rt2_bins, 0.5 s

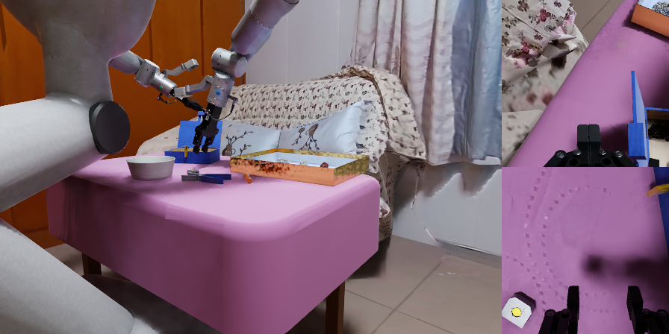R 367 -69 63, -2 37 -93, 100 -7 -5, 37. L 596 45 163, 17 -82 -55, -98 -21 1, 0. Camera -518 -566 180, 92 35 -17, 36 -93 -1

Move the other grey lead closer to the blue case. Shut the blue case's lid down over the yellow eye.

0 106 121 122 130 126 199 114 128 128 128 128 128 128 255
